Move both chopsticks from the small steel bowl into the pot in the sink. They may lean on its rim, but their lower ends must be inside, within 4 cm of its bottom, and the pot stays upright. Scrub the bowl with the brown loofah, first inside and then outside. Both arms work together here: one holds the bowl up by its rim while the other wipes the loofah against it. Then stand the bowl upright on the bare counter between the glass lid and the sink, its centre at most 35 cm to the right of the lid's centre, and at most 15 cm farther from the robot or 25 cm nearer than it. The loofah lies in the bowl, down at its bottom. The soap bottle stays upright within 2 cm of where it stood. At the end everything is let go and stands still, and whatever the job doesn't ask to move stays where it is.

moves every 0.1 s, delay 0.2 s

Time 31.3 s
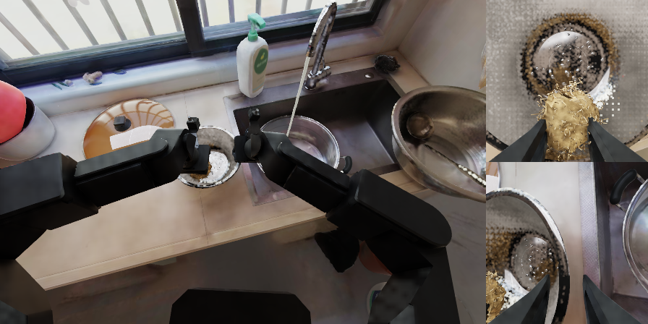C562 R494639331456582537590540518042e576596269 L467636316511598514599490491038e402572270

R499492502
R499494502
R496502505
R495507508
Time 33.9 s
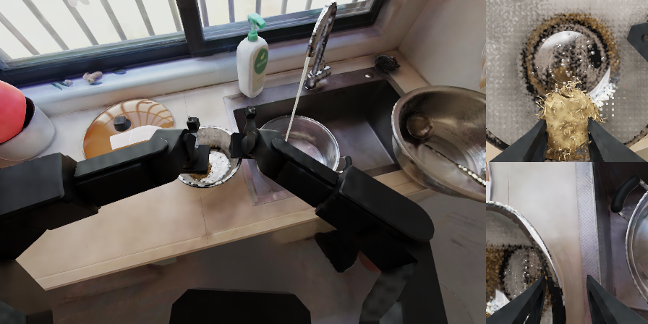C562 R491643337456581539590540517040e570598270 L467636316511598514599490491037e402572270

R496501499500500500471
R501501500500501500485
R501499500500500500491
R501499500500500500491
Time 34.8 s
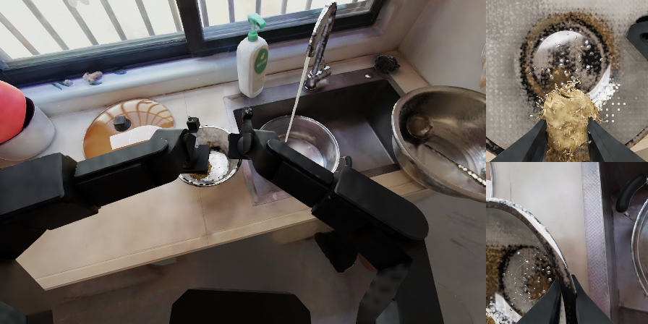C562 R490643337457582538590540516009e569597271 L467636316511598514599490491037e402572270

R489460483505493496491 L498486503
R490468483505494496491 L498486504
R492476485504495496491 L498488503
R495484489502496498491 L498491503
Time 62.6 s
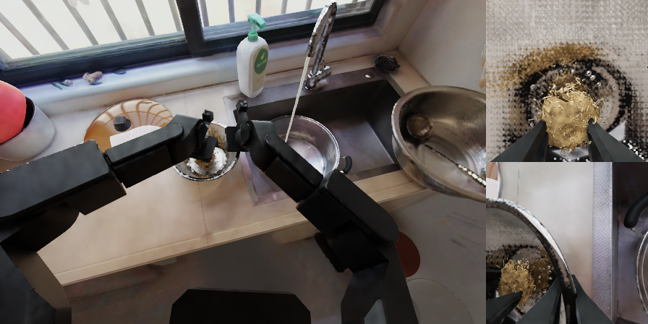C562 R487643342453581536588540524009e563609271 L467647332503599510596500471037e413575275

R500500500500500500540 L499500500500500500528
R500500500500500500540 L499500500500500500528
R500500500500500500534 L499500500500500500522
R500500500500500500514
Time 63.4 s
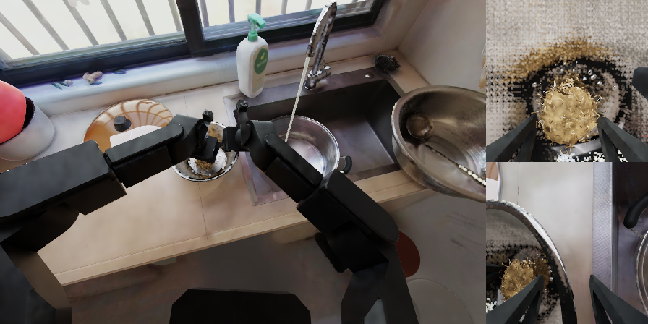C562 R487643342453581536588540524049e563609271 L467647332503599510596500471063e413575275

R506496498 L499491499
R511491497 L499483498
R515485494 L500471498
R521480494 L500460498
R522471493 L499451496
R520466491 L497449494e494463488
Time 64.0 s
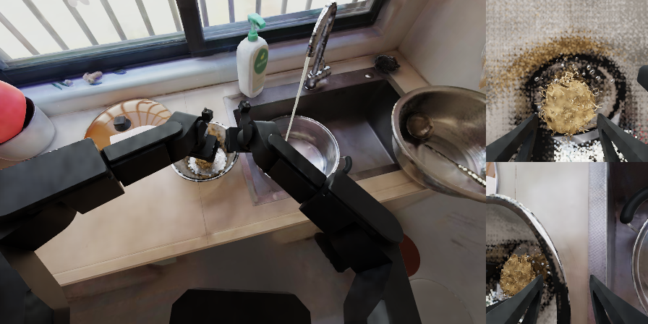C562 R491642340454582535589540523049e567607270 L466641331502600509596500471063e412570274

R519461487 L491446489e488459482
R519460485 L482443486503501501500
R520458484 L476451480
R519457483 L473459478
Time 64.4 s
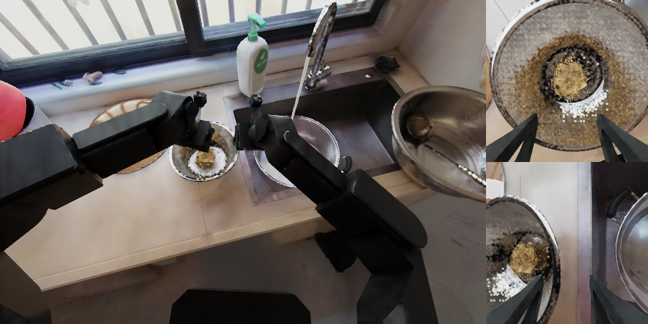C562 R498631336454582535589540523049e574603268 L463621327503599510596500471063e408559269

R512471488 L485476484e485478481
R505484495 L496489492e497485491
R501496497 L501497496
R502497497 L505497496
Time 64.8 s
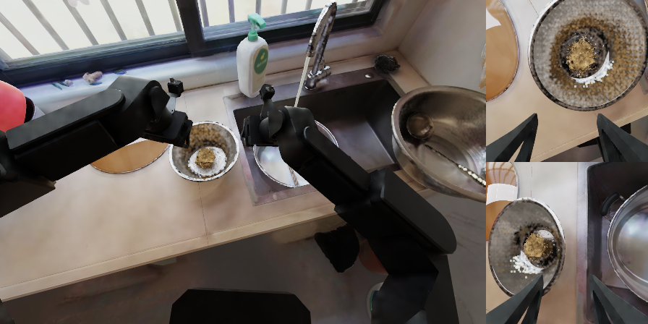C562 R502621333454581536589540524049e580598267 L455612323504599510596499473063e401551263

R502498497 L505497497
R502497497 L505496497
R502498498 L505496498
R502498499 L504497499
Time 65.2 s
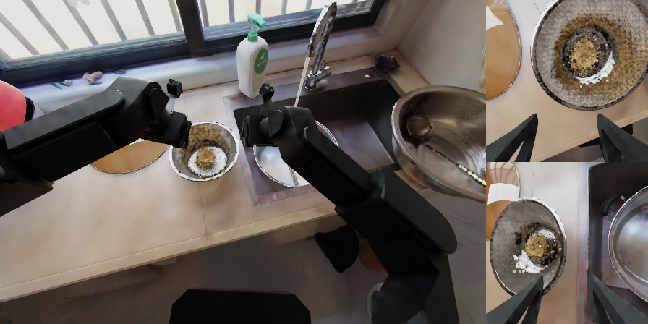C562 R502620332454581536588540524049e580598266 L455612322503599510596500472063e401550262

L502498499
hold
hold
hold
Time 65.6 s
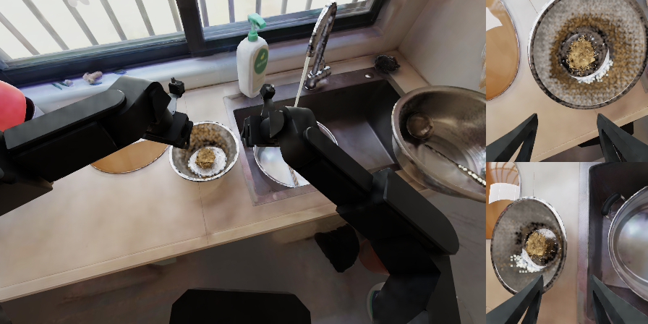C562 R502620332453581536588540525049e580598266 L456611322503599510596500471063e402550262

hold
hold
hold
hold
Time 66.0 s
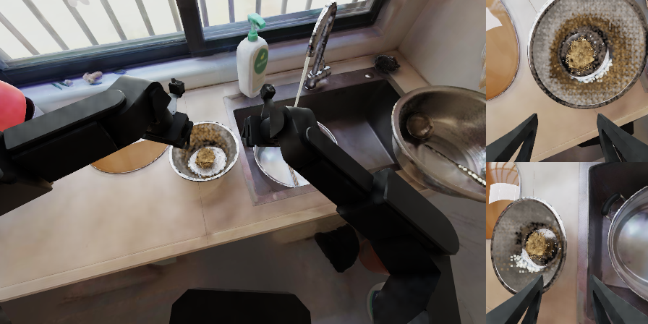C562 R502620332453581536588540524049e580598266 L456611322503599510596500471063e402549262

hold
hold
hold
hold
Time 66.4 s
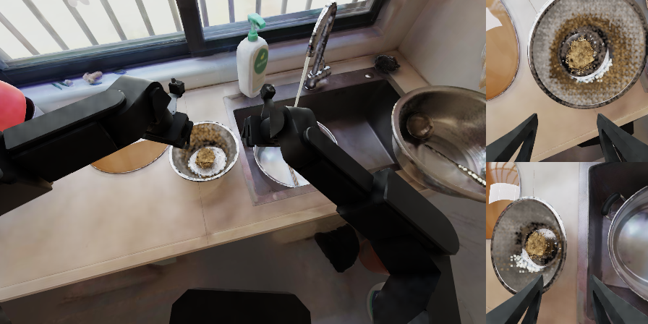C562 R502620332453581536588540524049e580598266 L456611322503599510596500471063e402549262

hold
hold
hold
hold
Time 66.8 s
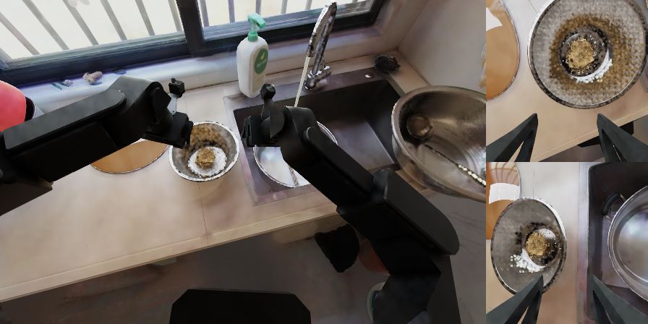C562 R502620332453581536588540524049e580598266 L456611322503599510596500471063e402549262

done
